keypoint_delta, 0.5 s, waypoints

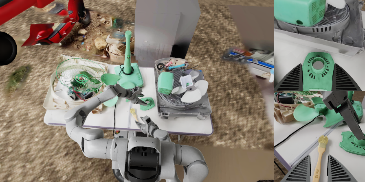R 34 1230 526, -44 64 63, 82 0 57, 44. L 82 1217 700, 63 75 20, 31 0 -95, 80. Camera 1293, 1 84 54, 100 -2 0

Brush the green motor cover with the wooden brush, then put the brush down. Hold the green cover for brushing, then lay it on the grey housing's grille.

R488544519506500506495499498 L525541509499500505501500497
